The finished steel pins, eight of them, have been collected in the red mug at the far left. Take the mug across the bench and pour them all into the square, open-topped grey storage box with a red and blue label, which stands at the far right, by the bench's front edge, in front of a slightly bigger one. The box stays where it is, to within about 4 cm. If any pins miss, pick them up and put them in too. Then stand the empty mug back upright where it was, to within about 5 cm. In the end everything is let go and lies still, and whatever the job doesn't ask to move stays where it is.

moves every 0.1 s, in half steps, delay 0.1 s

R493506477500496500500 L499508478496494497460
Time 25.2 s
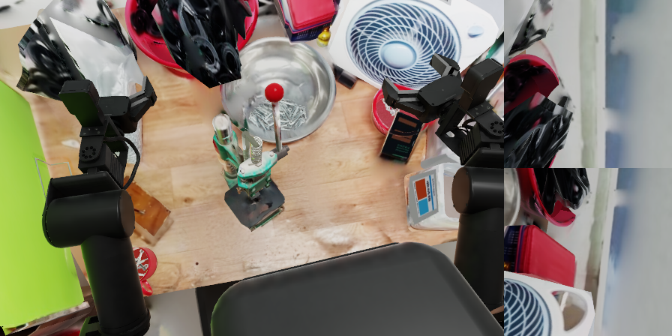C575 R575657346455526586589499546107e593656214 L433659341495527596600498506107e451658205

R485514453500490500500 L498514455494490497460
R477528422500484502500e539472425 L499524425489484494460e506502434
R472534401500480502500e552458409 L498534403485480492462e506498418
R467548382496476497500 L499540387483478493475
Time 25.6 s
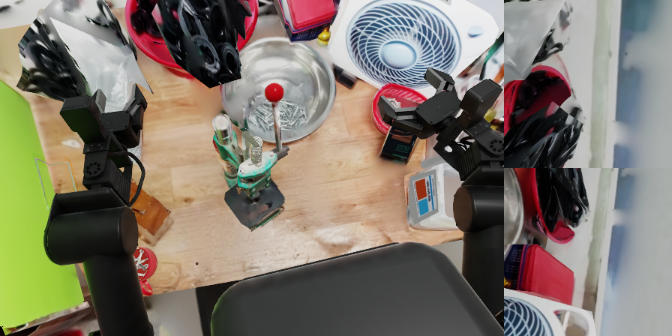C575 R571659335448523582584499554107e596653205 L433661331487532594599495516059e454658197

R460548373496474499500 L500544379481474491487
R462548371496474499500e541434411 L502544375481474489500e539482401
R463548369496476501500e552426423 L501544373481474489500e529472397
R463552367496474499500 L497546372481476493500
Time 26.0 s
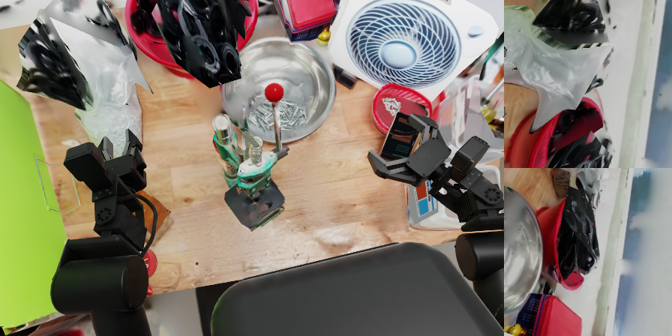C575 R563666311434523572573498568107e603642187 L432669307472544585593492535040e462656179

R459552367496474501500 L501544373481474491500
R456550374496474501500e534444463 L501544373481474489500
R449550377496474501500e542450478 L501542373481474489500e522442406
R432554387496470499500 L497544370479474491500e510434406
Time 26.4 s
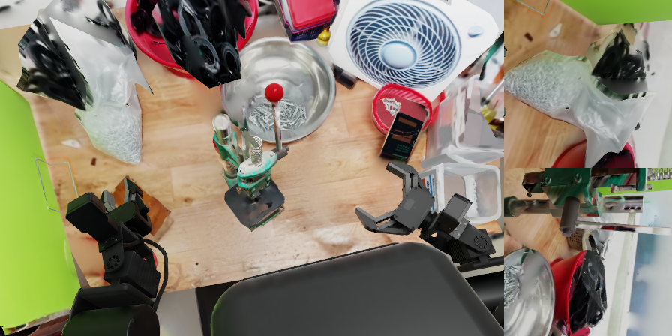C575 R555675286422522558559499581107e608631177 L432677282460556573585491553040e470648161

R418556397496470501500 L499544372479474493500
R405552415497470504500 L499542372479474493500
R395552428499470504500e504530531 L505542371481474489500e509418426
R390548437501470504500e500538540 L503544373481474489500e502416434
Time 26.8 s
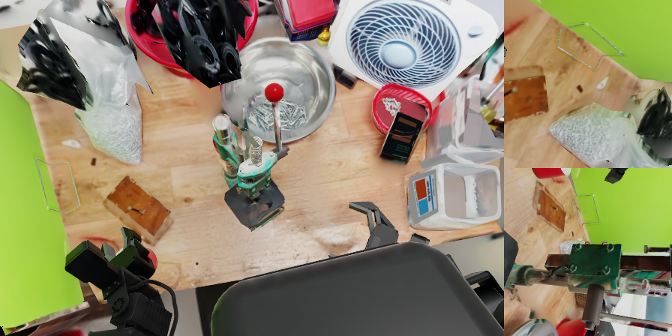C575 R538686266411523540541500591107e609630177 L431685257451567556572494569040e474634145

R390550437500470502500 L503552373479476491500
R399546445500474502500 L503568399483482493500
R406538450499476504500 L503582424487486494500e488476484
R429530463502480502500e488534539 L504574460493494495500e468500495
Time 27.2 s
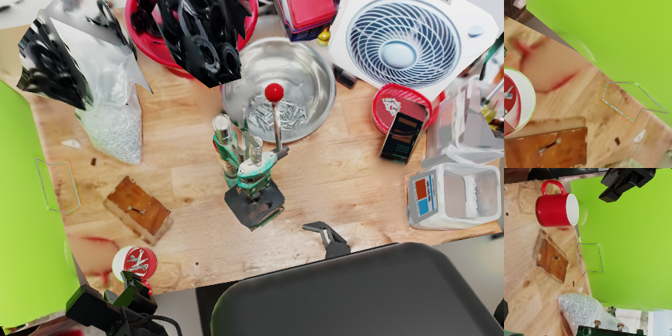C575 R517696253405522521522500598107e607638184 L430696236447575540560499580040e476622136

R445520474502486502500e498526538 L504560484
R474512486500492500500 L502530498
R489502494 L502510502e486504502
L500500502e486502500
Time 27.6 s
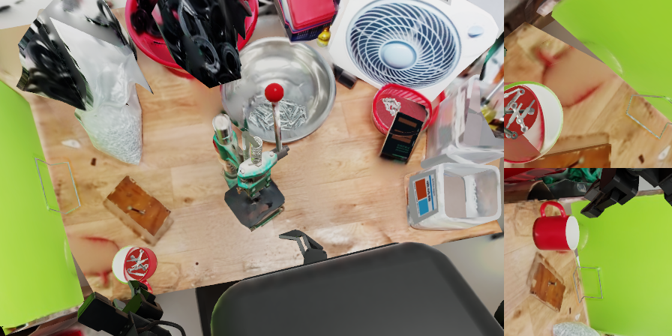C575 R508700249403521513514500599107e605642189 L431705232448577537558500581040e472623136

hold
hold
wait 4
L490516511
L479534521
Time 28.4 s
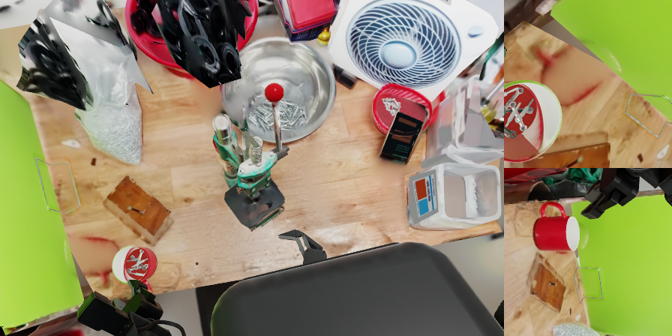C575 R508700249403521513513500599107e605643189 L430706232448577538559500581040e470624136

L465548533e449548531
L458554536e434550535
L461546535
L468538528
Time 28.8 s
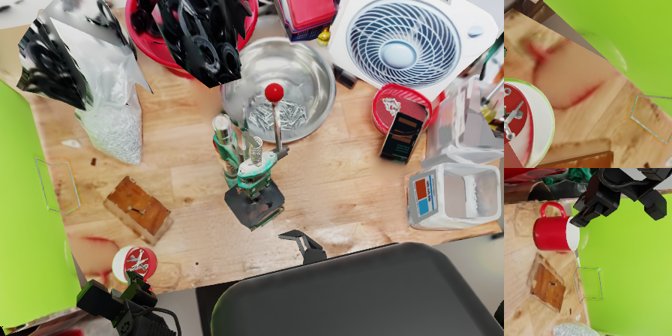C575 R508700249403521513513500599107e605643189 L424716237448577537558500581040e462631141

L477524521e454520522
L482516515e447510514
L492508511500502502460
L497502504500500502460
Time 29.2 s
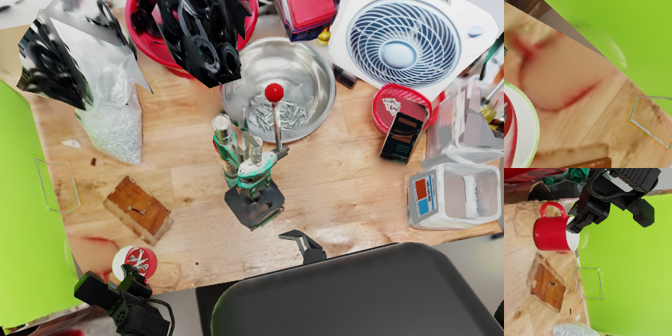C575 R508700249403521513513500599107e605643189 L420721240448577537558500581034e455635145

L500498502500500500473
L498498502500500500487
L498498502500500500487
L498500502500500502487
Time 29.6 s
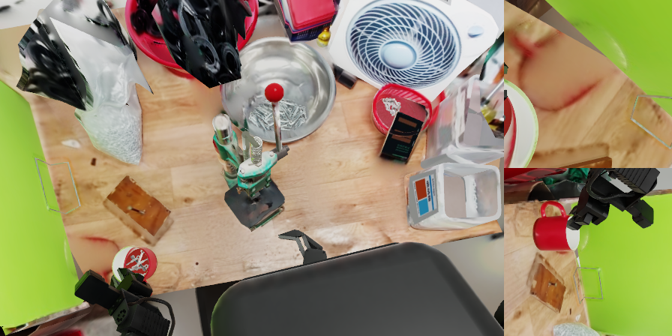C575 R508700249403521513513500599107e605643189 L420721241448577537558500581013e455635145

L500500502
L500500502
hold
hold
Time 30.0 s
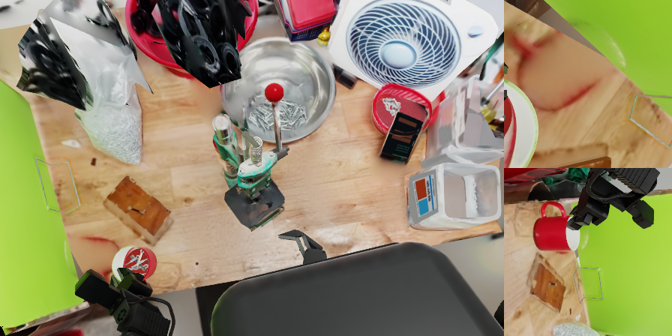C575 R508700249403521513513500599107e605643189 L420721241448577537558500581013e454635145

L500476500
L500452500
L513422508502510500490
L527408512502520500490e446448470
L552434518502538500490e435448476
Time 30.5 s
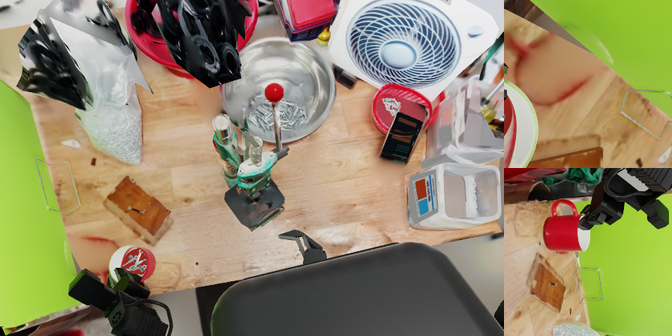C575 R508700249403521513513500599107e605643189 L422711241450577539562501579013e451631143

L571466523502552500490
L584484518500554500490
L580484520500554500490
L582486522500554498490
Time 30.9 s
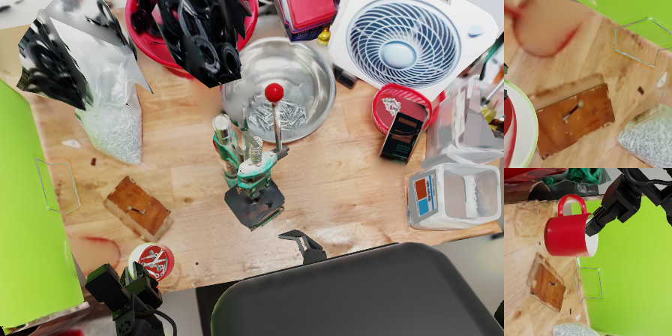C575 R508700249403521513513500599107e605643189 L436704245466577554585501553013e439623141

L581486524502554500490
L581484524502554500490
L581482526502554498490
L580482530502554498490
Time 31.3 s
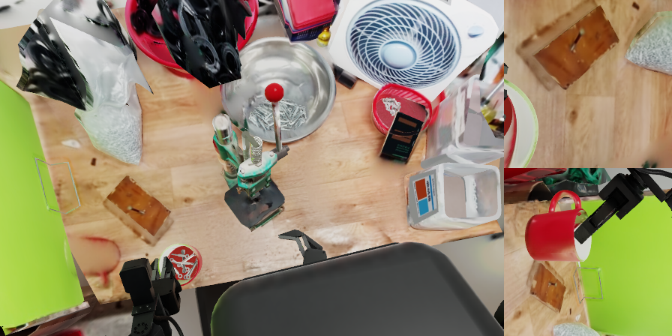C575 R508700249403521513513500599107e605643189 L452703249489577562599500517013e426620146

L580482530502554500490
L580480532504554501490
L582478532504554499490
L580478532504554499490
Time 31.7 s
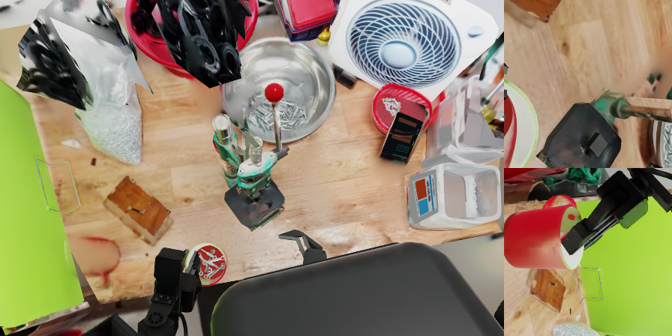C575 R508700249403521513513500599107e605643189 L469701252514578561598500478013e416623157

L580478534504554499490
L574478531504550499490
L568476532506544499490
L553480526506534499490
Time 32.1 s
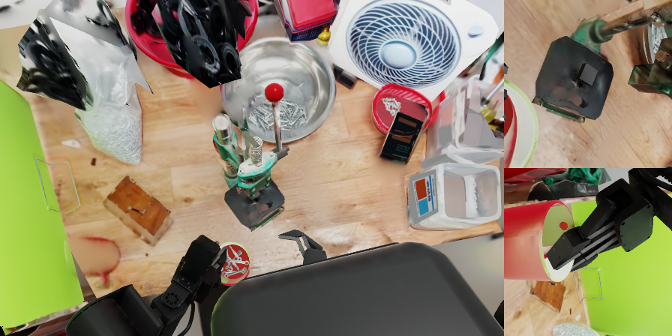C575 R508700249403521513513500599107e605643189 L484699256536578551583499444013e411629170

L541484522504524499490
L522488513504512499490
L511490510
L504494503
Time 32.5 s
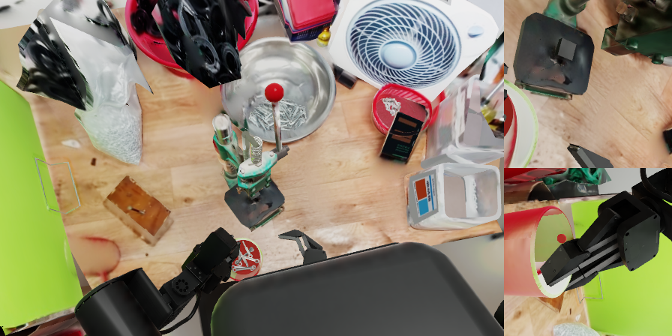C575 R508700249403521513513500599107e605643189 L490698259543577547574500433013e410632178

L504496501
L504496501
L504496501
L504496501
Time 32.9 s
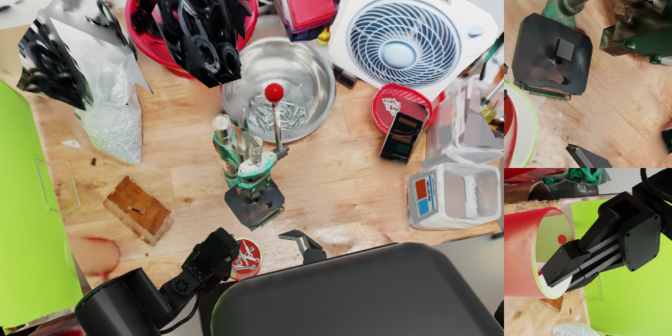C575 R508700249403521513513500599107e605643189 L490697259543577548574500433013e410632178

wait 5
R481506503
R461510506
R440510507
R432512508e473528532
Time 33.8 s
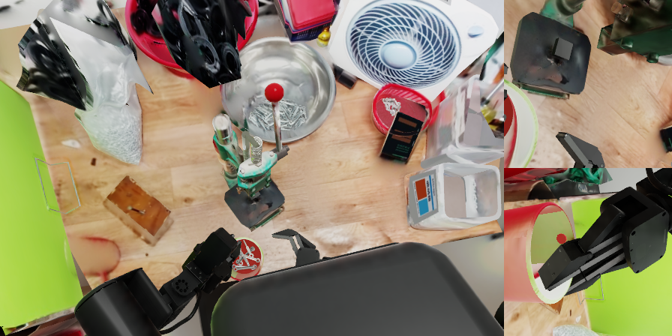C575 R503702249403522513513500599107e602645191 L491697259543577548574500433013e410632178

R438510509e484526538
R451508505
R467506503
R477504503
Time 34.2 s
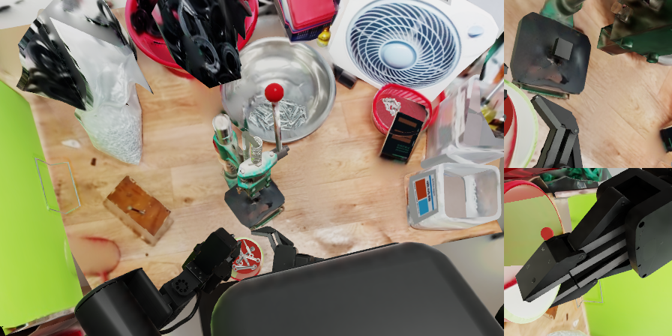C575 R492703251403522513513500599107e598649196 L491697259543577548574500433013e410632178

R490504503500500500461e505506519
R496502499500500500461e510504518
R500502498500498500469
R498500498500500500479
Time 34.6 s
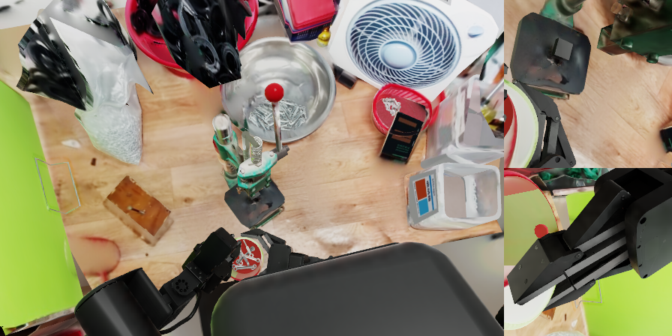C575 R490704251403521513514500599090e598650198 L491697259543577548574500433013e410632178

R500500498500500500479
R500500498500500500479
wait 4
L498500500500500500527
L498498498500500500527
L489488490500500502522
R498498502e513502518 L481480481498500502506
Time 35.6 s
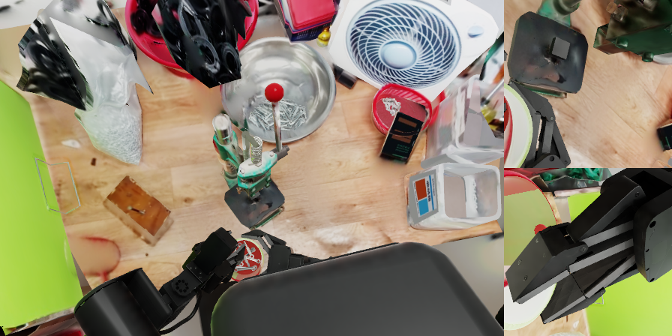C575 R490704251403522513513500599090e599650198 L491696259544576548574500432036e409631177

Re517502523 L468464471
L461452464
R523492509495508505490 L463454464
R546486517489516508490 L465462464
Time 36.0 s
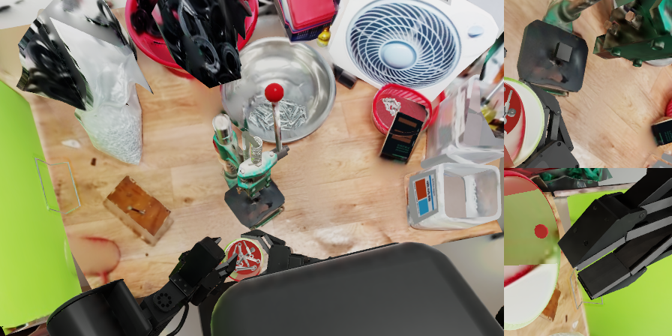C575 R490704251403521514514501599090e601649199 L486686254544576548574499433039e403621175

R579484526482528510490 L477482476
R598478533478536513490 L490502486
R616478535476542513490 L495506495
R624476536474544514490 L494506499e492490513
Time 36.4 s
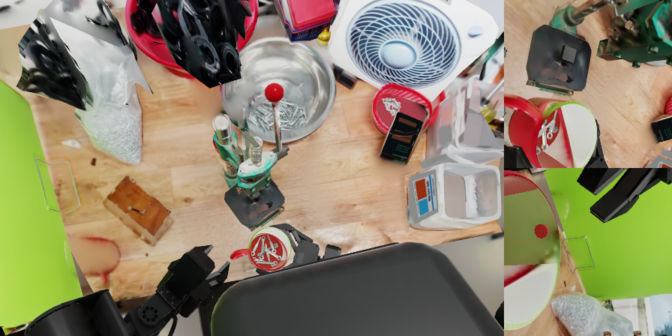C575 R506699257406515532534516593090e607644193 L483682251544576547574500432039e398611175

R628474535471544516490 L494506499e492490513
R626474535471544516490 L492506501
R624472534472544514490 L496504499
R624472536472544514490 L498504500
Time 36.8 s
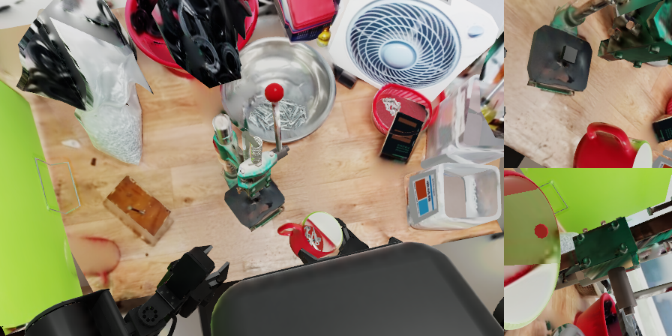C575 R533693266420513558558539572090e614633184 L483682251544576547573500432039e397611176

R624472536471544516490
R622474534471544516490
R620474534471542516490 Le492492511
R620474536471542516490e518442474 Le492490511
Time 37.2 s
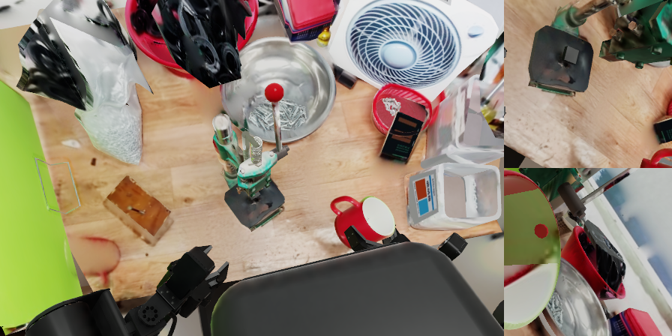C575 R559687274441518579571559539090e620621177 L483683250543577547574500432039e397611176

R618472538471542516490e515444478
R620470538471544516490
R606474534476538515490
R595476530478534513490
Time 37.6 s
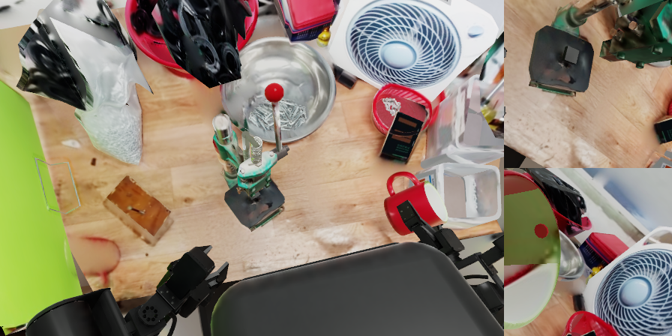C575 R585681282466529590569572503090e623609173 L483683251543577547574500432039e396610178

R569484524480524511490
R546488519487516508490
R517496511491508505490e502494500
R497502504
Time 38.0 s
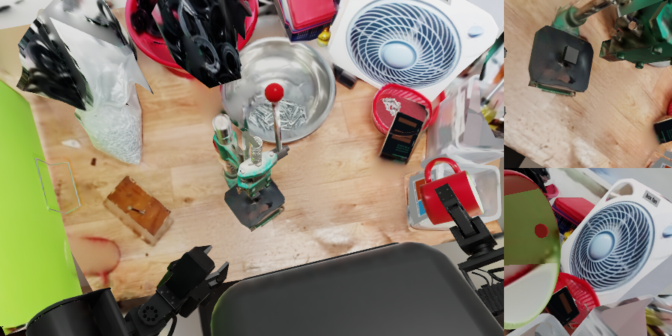C575 R600677286480537591563576483090e625603172 L483683251543577547574500432039e396610178

R492504503
R492506503
R492506503
R492506503
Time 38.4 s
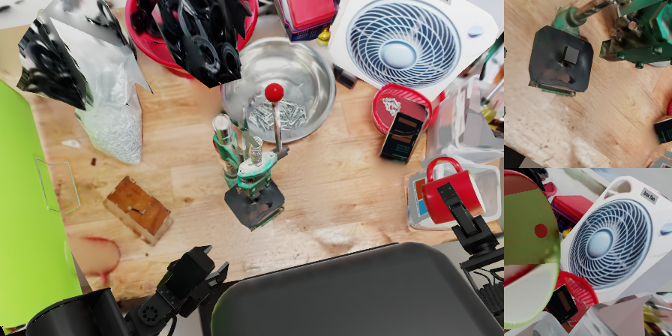C575 R601677286481537591563576482090e625603172 L483683251543577547574500432039e396610178

R492504503
R494502501
hold
hold
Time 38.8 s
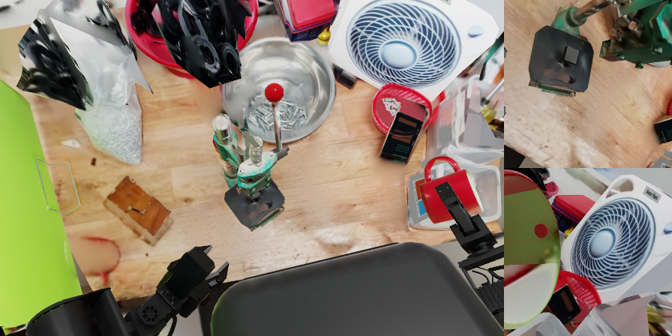C575 R600678286480538590562576482090e625603172 L483683251543577547574500432039e396610178

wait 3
R505502505498504514490
R510502512494510525490
R519498521492518541490
R523498526490524555490
R528496528489526561490
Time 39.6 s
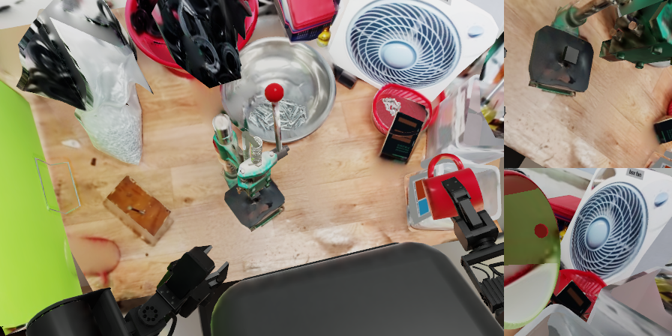C575 R602679289480539590538588471090e626604174 L483683251543577547574500432039e396610178

R536496528486528565490
R541494524488528565490
R543494523488528565490e494518501
R548494517486528567490e488520496
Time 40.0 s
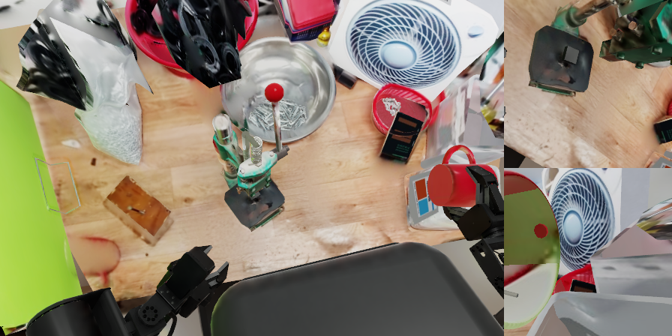C575 R608679293479538590484589458090e627605175 L483683251543577547574500432039e396610178

R552492516486530567490
R549494511487528559490
R544496506490524555490
R534498503492520541490e392594464
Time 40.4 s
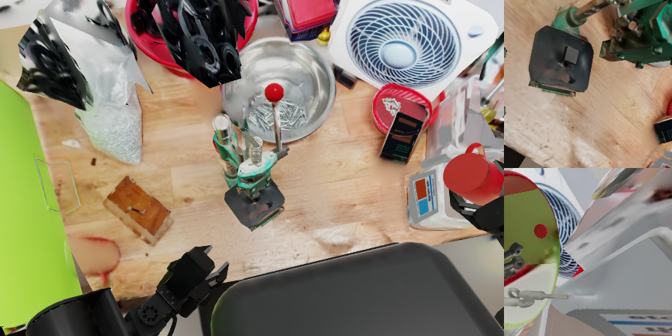C575 R616679295478539590437565457090e624610175 L483683251543577547574500432039e396610178

R532494505498518530490e357618471
R519488509504512517490
R515488508505508505490
R508496501
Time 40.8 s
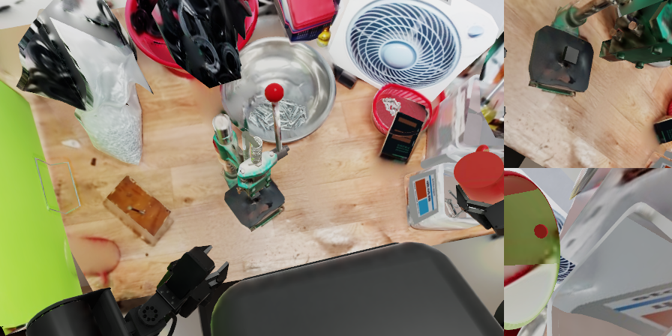C575 R620678296479538590423550461090e606626170 L483683251543577547574500432039e396610178

R504498499
hold
hold
hold
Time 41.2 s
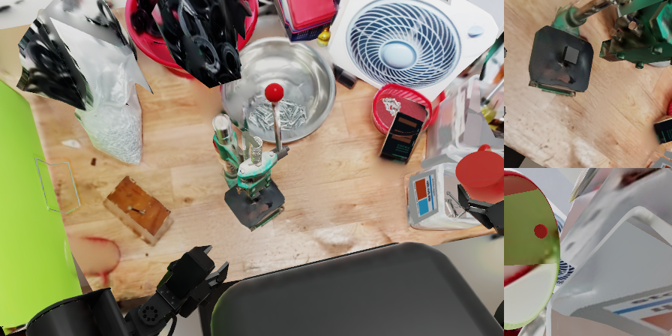C575 R620678296480538590423550462090e605626170 L483683251543577547574500432039e396610178

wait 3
R492500499502494486490
R484502498506490475490
R472500498510482459490
R464502497512478447490e533468497
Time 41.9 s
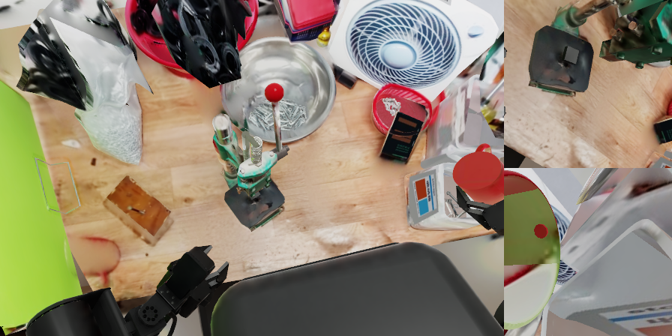C575 R619678295480537591433563460090e606625170 L483683251543577547574500432039e396610178

R458502494513474441490e543458496
R451504489511470437490
R456502485514470435490
R460500484516472436490e519466493
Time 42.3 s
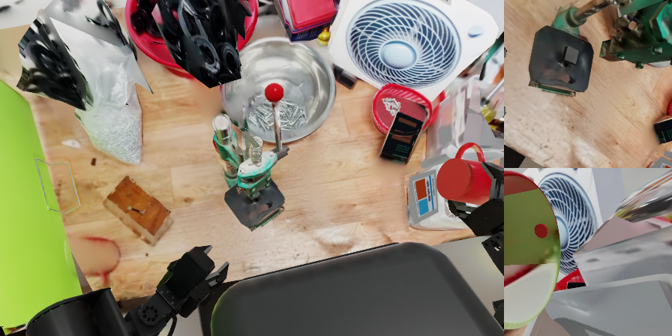C575 R611678294480538590477588458090e611619169 L483683251543577547574500432039e396610178

R457502479517472438490e522462491
R443504475515468438490
R418512468524464449490
R394516462532460460490e498500498
